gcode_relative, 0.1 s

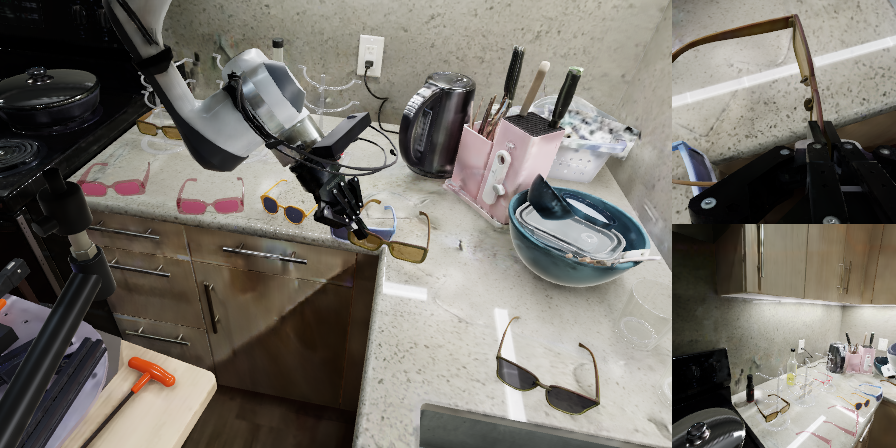R 415 -484 128, -9 -68 -73, -99 16 -2, 5. Camera -165 -603 613, 75 22 -63, 32 -95 5

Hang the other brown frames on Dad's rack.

G91 G1 X2.3 Y11.9 Z2.4 A0.0 B0.0 C0.0 S0.0
